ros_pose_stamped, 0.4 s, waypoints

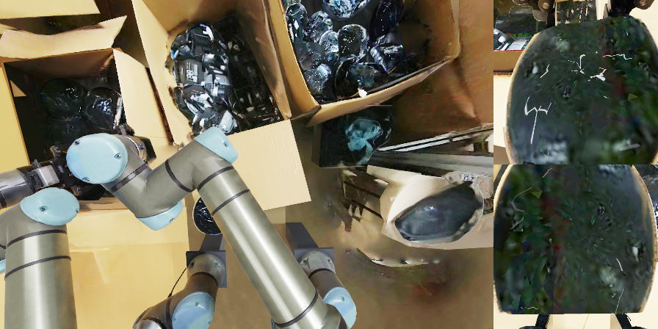R 510 367 494, 2 31 -95, 95 28 11, 45. L 476 480 495, 20 -46 -86, -96 -28 -7, 61. Camera 530 49 1089, -13 -1 -99, -3 -100 1
right_pose: {position: {x: 0.5102, y: 0.3671, z: 0.4940}, orientation: {x: -0.587, y: -0.794, z: -0.133, w: 0.083}}
right_gripper: {position: 0.0454}
left_pose: {position: {x: 0.4756, y: 0.4796, z: 0.4949}, orientation: {x: 0.768, y: -0.585, z: 0.228, w: 0.126}}
left_gripper: {position: 0.0610}

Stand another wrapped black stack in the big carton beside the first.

right_pose: {position: {x: 0.5119, y: 0.3938, z: 0.4961}, orientation: {x: -0.577, y: -0.800, z: -0.139, w: 0.086}}
right_gripper: {position: 0.0453}
left_pose: {position: {x: 0.4785, y: 0.5007, z: 0.4941}, orientation: {x: 0.770, y: -0.580, z: 0.231, w: 0.128}}
left_gripper: {position: 0.0604}
